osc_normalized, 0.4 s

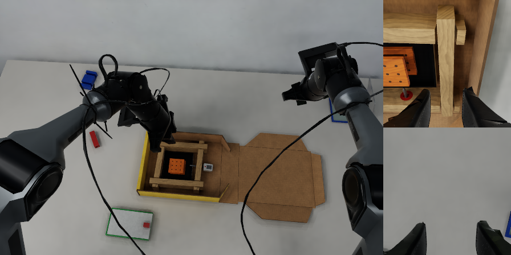R 486 -295 120, 37 -8 -92, 25 -95 18, 37. L 364 45 85, -1 -34 -94, 100 -2 0, 24. Camera 14 -31 821, 45 3 -89, 6 -100 0

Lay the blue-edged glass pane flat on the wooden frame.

[0.098, -0.277, 0.046, -0.064, -0.016, -0.105, 0.05, 0.000, 0.000, 0.000, 0.000, 0.000, 0.000, 0.51]
